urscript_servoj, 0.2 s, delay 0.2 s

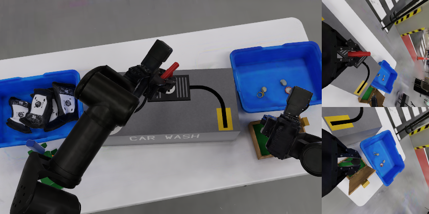R joints 94 -112 -56 -125 -128 -25 -66, 418 -329 117, 41 -29 -86, -58 -82 0, 25. L joints -54 17 -47 -87 33 68 -16, 587 -27 190, 41 -51 -76, -79 -62 -1, 21. Camera 139 71 1118, 36 -6 -93, -16 -99 0
servoj([1.6451, -1.9532, -0.9762, -2.1802, -2.2260, -0.4387, -1.1544]) # right
rq_move(194) # right
servoj([-0.9474, 0.3046, -0.8122, -1.5237, 0.5800, 1.1930, -0.2853]) # left
rq_move(204) # left

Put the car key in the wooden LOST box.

servoj([1.7090, -1.9080, -0.8987, -2.1528, -2.1169, -0.4118, -1.0283]) # right
rq_move(255) # right
servoj([-0.8373, 0.1908, -0.6357, -1.5813, 0.6427, 1.3390, 0.0197]) # left
rq_move(255) # left
